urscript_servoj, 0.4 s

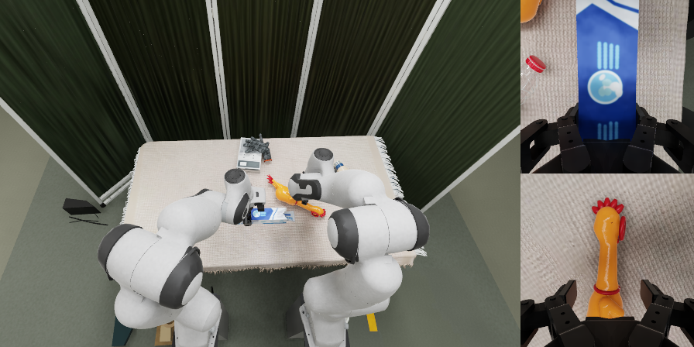R joints 0 0 4 -147 0 148 76, 454 -222 123, 2 0 -100, -89 45 -2, 70. L joints -28 -12 -1 -158 -13 149 26, 349 46 144, 1 -13 -99, -100 -3 0, 52. Camera -148 38 1245, 54 -4 -84, -3 -100 3
servoj([-0.0033, 0.0022, 0.0630, -2.5633, -0.0040, 2.5878, 1.3196]) # right
rq_move(44) # right
servoj([-0.4919, -0.2076, -0.0097, -2.7515, -0.2286, 2.6006, 0.4533]) # left
rq_move(99) # left

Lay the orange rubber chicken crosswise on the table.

servoj([0.0044, 0.0187, 0.0703, -2.5092, -0.0053, 2.5265, 1.3765]) # right
servoj([-0.4889, -0.2769, 0.0266, -2.7985, -0.2578, 2.5796, 0.5391]) # left
rq_move(219) # left
